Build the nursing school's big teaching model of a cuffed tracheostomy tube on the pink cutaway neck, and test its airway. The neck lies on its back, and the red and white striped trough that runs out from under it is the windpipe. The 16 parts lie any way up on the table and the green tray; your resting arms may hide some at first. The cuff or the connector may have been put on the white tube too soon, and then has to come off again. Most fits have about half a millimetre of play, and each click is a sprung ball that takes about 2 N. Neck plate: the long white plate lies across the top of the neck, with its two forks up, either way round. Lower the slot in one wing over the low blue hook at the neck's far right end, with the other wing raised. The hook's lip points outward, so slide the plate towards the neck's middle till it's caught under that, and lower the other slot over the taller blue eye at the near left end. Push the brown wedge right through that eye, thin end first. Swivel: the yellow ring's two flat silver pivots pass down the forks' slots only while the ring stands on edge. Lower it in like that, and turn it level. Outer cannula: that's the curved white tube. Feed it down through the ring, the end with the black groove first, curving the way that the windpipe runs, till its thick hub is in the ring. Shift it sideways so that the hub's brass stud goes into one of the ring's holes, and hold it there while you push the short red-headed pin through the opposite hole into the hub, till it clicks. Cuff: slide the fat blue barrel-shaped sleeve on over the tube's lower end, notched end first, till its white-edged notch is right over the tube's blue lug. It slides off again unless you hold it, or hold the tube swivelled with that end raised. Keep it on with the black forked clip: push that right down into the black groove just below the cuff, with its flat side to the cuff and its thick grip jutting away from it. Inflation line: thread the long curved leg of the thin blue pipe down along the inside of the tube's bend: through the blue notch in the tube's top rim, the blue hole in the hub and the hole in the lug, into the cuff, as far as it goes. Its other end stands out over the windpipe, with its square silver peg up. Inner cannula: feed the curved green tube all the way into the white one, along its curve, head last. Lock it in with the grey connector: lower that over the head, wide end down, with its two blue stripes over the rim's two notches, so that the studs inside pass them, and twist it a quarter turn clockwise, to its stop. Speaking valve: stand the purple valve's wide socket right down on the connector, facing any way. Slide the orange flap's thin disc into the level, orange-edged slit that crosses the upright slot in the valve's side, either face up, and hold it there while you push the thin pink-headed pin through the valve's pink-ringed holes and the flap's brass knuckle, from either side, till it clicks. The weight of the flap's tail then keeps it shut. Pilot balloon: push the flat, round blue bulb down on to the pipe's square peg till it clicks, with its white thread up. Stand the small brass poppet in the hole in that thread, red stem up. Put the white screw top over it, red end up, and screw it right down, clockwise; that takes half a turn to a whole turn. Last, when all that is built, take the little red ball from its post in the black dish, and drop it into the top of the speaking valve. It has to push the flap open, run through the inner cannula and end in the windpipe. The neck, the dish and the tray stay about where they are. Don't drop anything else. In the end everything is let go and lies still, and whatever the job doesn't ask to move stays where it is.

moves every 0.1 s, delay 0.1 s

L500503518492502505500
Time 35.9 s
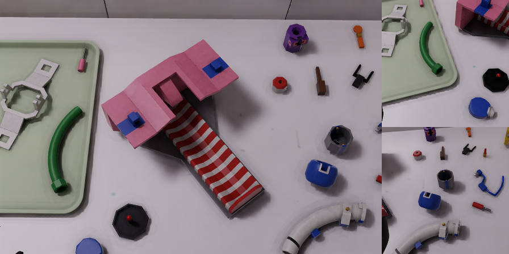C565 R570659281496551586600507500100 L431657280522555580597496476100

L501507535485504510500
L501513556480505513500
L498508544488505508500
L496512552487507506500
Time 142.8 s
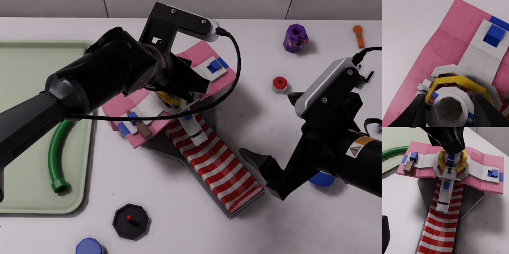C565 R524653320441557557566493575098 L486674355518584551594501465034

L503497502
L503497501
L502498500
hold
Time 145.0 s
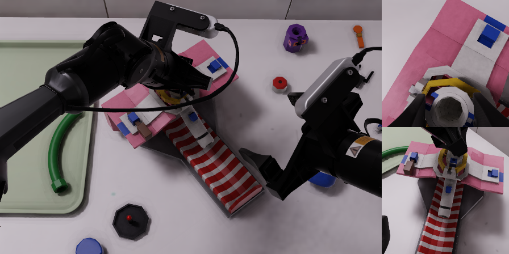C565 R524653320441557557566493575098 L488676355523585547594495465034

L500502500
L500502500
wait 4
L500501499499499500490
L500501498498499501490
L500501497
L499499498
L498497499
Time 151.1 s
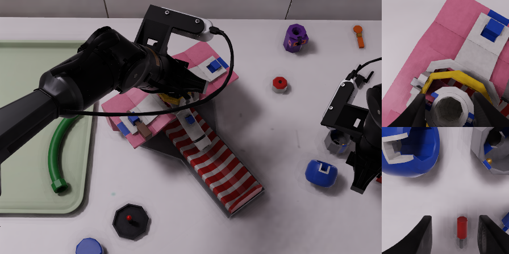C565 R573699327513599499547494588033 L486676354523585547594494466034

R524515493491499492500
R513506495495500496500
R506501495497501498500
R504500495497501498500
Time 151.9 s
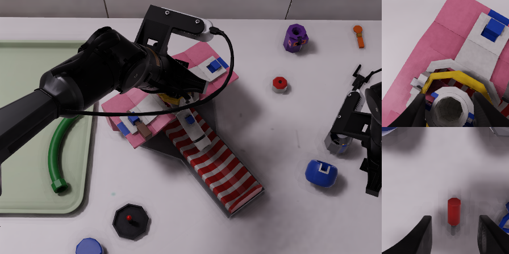C565 R580704326522597490546499589033 L486676354523585547594494466034

R501500498
hold
hold
hold
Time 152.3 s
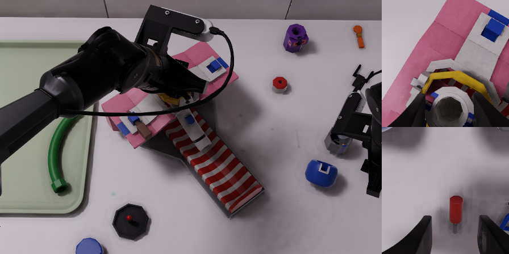C565 R580704326522597489546499589033 L486676354523585547594494466034

hold
R502507499
R503512498
R503514498501501501500
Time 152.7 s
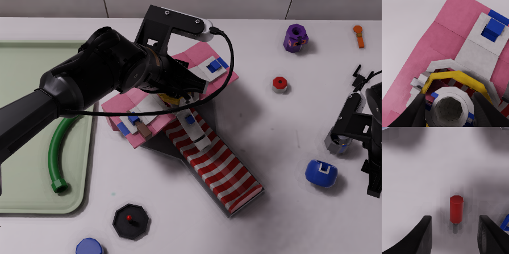C565 R581705325523597488546500589033 L486676354523585547594494466034

R502511499
R501510500
R501510500
R501511499
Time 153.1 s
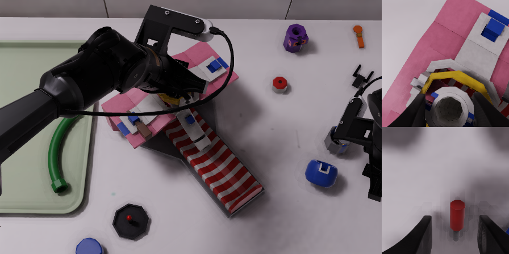C565 R582708325522597489546500589033 L486676354523585547594494466034

R501511499
R501510500
R501509500
R500507500
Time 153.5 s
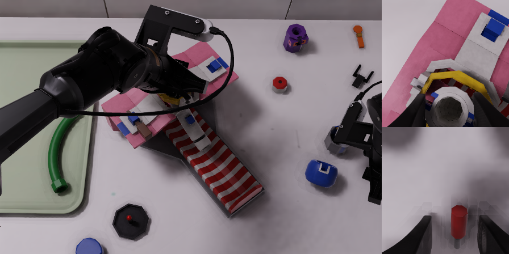C565 R582710325522597488546501589033 L486676354523585547594494466034

R499505500
R499503500
R499503500
R499503500
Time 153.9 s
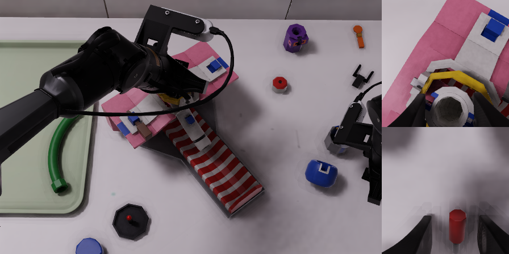C565 R582711325522597489546500589033 L486676354523585547594494466034

R499502500
hold
hold
hold
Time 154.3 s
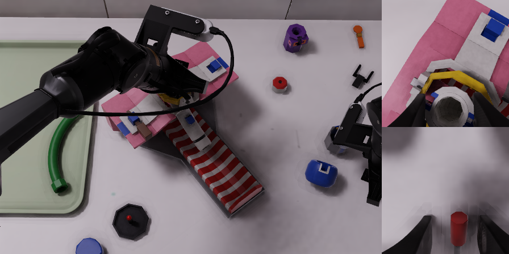C565 R582712324522597489546500589033 L486676354523585547594494466034

hold
R500500500500500500472
R500500500500500500472
R500500500500500500487
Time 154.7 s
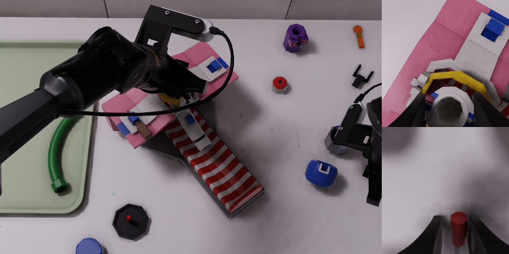C565 R582712324522597489546500589015 L486676354523585547594494466034

R500500500500500500495
R500500500500500500495
R500500500500500500495
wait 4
R497484502501503500490
R494467504503505501490
R484455516509521502490
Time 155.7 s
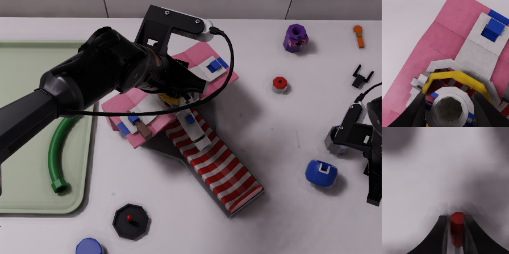C565 R582710325522597490547499588011 L486676354523585547594494466034

R473450527514535504490
R459452533516546508490
R450455534516550512490
R438463535513551517490
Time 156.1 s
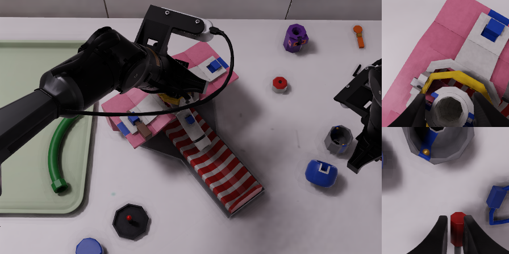C565 R574697333515599498576490564011 L486676354523585547594494466034

R429469536510550521490
R421474536506548525490
R417477536503546527490
R417474534499545529490
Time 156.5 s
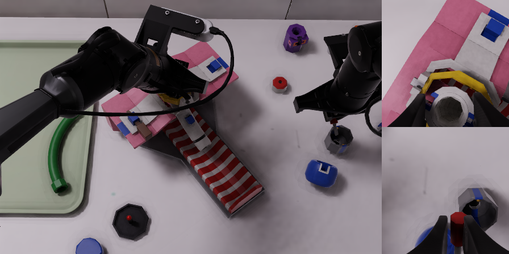C565 R555689343498600507598501519011 L486676354523585547594494466034

R418469533497545531490
R418469532493544532490
R417471533491543533490
R420480530489537531490
